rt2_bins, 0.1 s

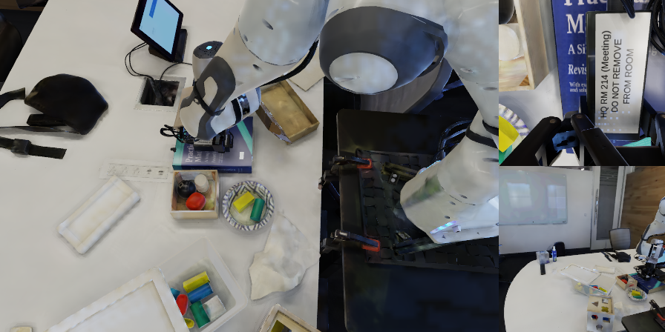R 526 -197 84, 0 8 -100, 0 -100 -8, 48. Camera 407 298 914, 3 -45 -89, -100 -7 0

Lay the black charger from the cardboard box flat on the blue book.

0 128 128 124 128 128 128 230
